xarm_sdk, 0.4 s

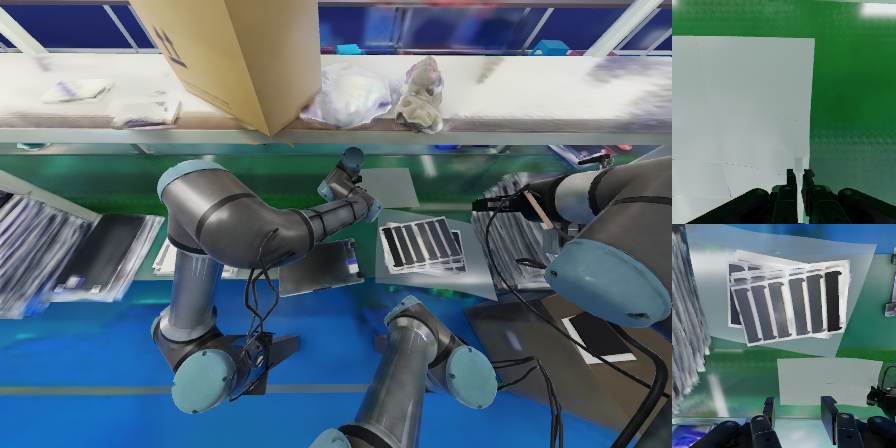R 358 -363 388, 51 -2 -86, -2 100 -3, 45. L 717 -54 49, 42 1 -91, -4 100 0, 9. Camera 107 7 767, 47 -1 -88, -1 -100 1
right.set_servo_cartesian([357.9, -363.1, 388.5, -177.8, 30.3, -177.9])
right.set_gripper_position(438)
left.set_servo_cartesian([717.0, -54.2, 48.6, -179.8, 25.1, -177.8])
left.set_gripper_position(83)

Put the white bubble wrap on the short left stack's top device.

right.set_servo_cartesian([357.8, -363.0, 388.3, -177.8, 30.4, -177.9])
right.set_gripper_position(436)
left.set_servo_cartesian([714.3, 113.0, 54.5, -179.8, 25.1, -177.3])
left.set_gripper_position(0)
